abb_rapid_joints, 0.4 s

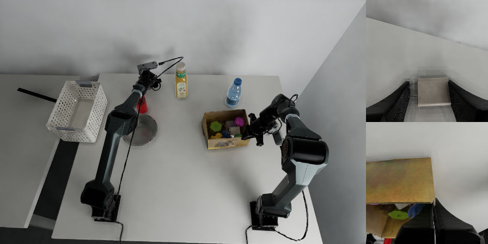R joints -8 101 -64 28 68 63, 286 -244 92, -8 43 -90, -99 -12 3, 3. L joints -13 153 -137 25 50 -46, 615 229 15, 54 21 -82, 37 -93 0, 58. Camera -167 -8 939, 52 3 -85, 5 -100 -1
T_ROB_R: MoveAbsJ [-8.2,101.0,-64.4,27.6,67.6,63.2], vmax, fine, tool0;
T_ROB_R: g_MoveTo 3.5;
T_ROB_L: MoveAbsJ [-12.9,153.2,-136.9,25.3,50.0,-46.3], vmax, fine, tool0;
T_ROB_L: g_MoveTo 57.6;

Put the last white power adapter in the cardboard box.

T_ROB_R: g_MoveTo 0.0;
T_ROB_L: MoveAbsJ [-13.1,152.0,-136.4,22.5,50.2,-43.0], vmax, fine, tool0;
T_ROB_L: g_MoveTo 16.0;
